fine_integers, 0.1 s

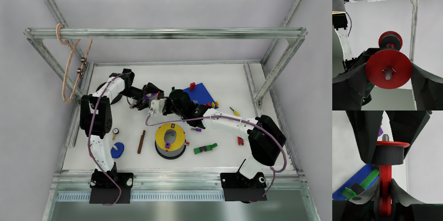R 350 26 195, 67 55 -49, 64 -11 76, 18. L 362 73 191, -14 -88 -45, 98 -18 3, 65. Camera -167 16 969, 51 3 -86, -1 -100 -4
35023,2557,19498,16491,19602,14729,1776,36171,7266,19102,17080,13974,-10219,6509

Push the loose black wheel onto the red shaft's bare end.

35043,2600,19577,16467,19644,14841,392,36096,7285,19069,17139,13938,-10204,8960
